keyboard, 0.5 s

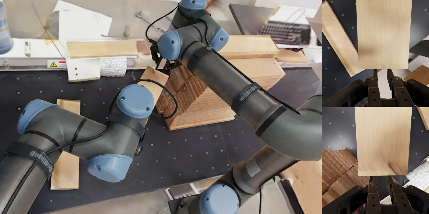R 246 745 723, -2 100 -4, -94 -1 35, 20. L 108 749 356, 4 99 10, 94 -1 -34, 20. Camera 1007, 26 78 57, 95 -32 0

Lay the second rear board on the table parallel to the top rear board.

R> a63 f119 s4 q17 x1 L> d53 f117 s21 q17
